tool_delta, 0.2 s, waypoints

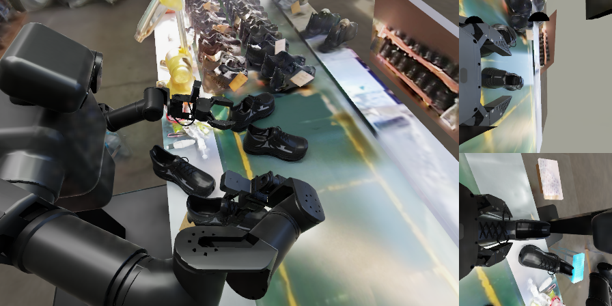R -15 731 284, -53 85 5, 10 0 100, 73. L 34 690 674, 97 25 5, 5 -2 -100, 108. Camera 864, 0 82 57, 100 0 0

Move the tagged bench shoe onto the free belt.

R476504486490500516460
